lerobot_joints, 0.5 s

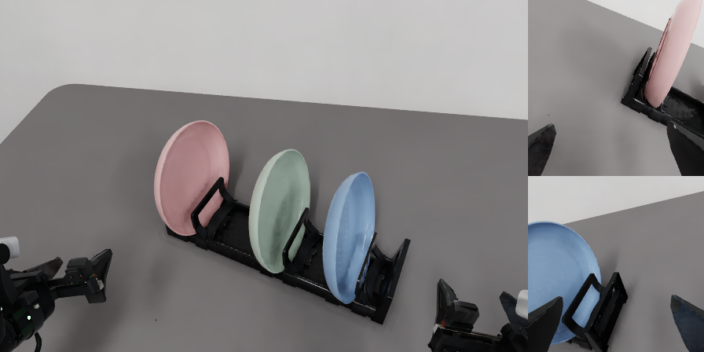R joints 25 15 15 -15 12 20, 239 -242 177, 93 18 -32, 9 -96 -27, 82. L joints -11 19 8 -11 -2 -24, 245 266 127, 91 -11 -40, 5 -93 36, 83. Camera -45 -35 632, 69 10 -71, 15 -99 0
{"right_j1.pos": 25.2, "right_j2.pos": 15.2, "right_j3.pos": 14.7, "right_j4.pos": -15.2, "right_j5.pos": 12.1, "right_j6.pos": 20.3, "right_grip.pos": 96, "left_j1.pos": -10.6, "left_j2.pos": 18.5, "left_j3.pos": 8.1, "left_j4.pos": -10.6, "left_j5.pos": -1.7, "left_j6.pos": -24.5, "left_grip.pos": 97}

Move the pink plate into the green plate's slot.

{"right_j1.pos": 59.5, "right_j2.pos": 46.3, "right_j3.pos": 23.5, "right_j4.pos": -9.1, "right_j5.pos": 48.8, "right_j6.pos": 31.4, "right_grip.pos": 79, "left_j1.pos": -23.8, "left_j2.pos": 39.6, "left_j3.pos": 15.3, "left_j4.pos": 1.2, "left_j5.pos": -16.2, "left_j6.pos": -22.5, "left_grip.pos": 81}
